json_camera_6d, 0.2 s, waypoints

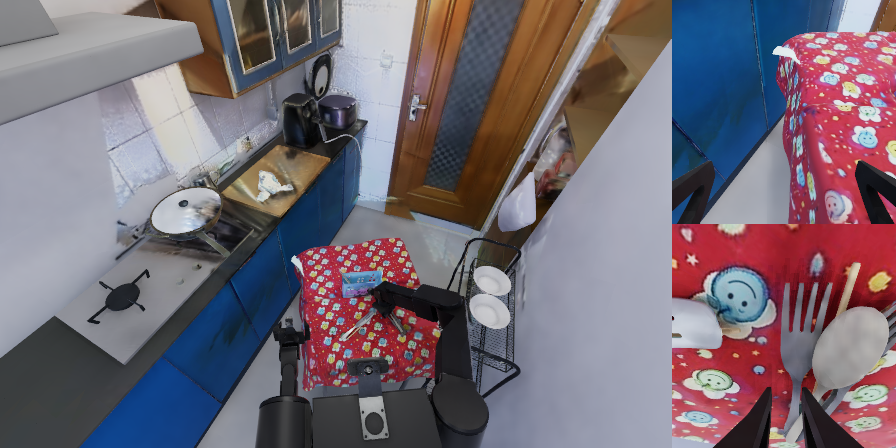R 233 422 1305, 17 82 55, 79 -45 42, 21. L -185 426 1206, -8 -38 92, 100 -7 5, 99. Camera 1253, -1 -70 -71
{"right": {"position": [0.233, 0.422, 1.305], "rotation": [-0.589, -0.370, 0.719, 0.791, -0.446, 0.419], "gripper": 0.021}, "left": {"position": [-0.185, 0.426, 1.206], "rotation": [-0.042, -0.924, -0.380, 0.996, -0.067, 0.054], "gripper": 0.099}}

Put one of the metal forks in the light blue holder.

{"right": {"position": [0.238, 0.428, 1.309], "rotation": [-0.582, -0.371, 0.724, 0.798, -0.435, 0.418], "gripper": 0.022}, "left": {"position": [-0.185, 0.423, 1.204], "rotation": [-0.042, -0.924, -0.381, 0.996, -0.068, 0.054], "gripper": 0.099}}
